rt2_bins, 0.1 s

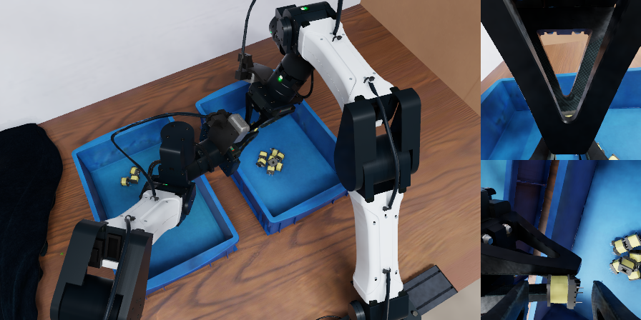R 416 -246 174, 6 49 -87, 22 -86 -47, 38. L 417 -233 151, 18 -97 -14, -97 -16 -16, 14. Camera -16 12 834, 47 -24 -85, -46 -89 0

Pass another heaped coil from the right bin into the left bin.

0 128 124 128 121 125 122 149 127 136 129 133 127 132 232
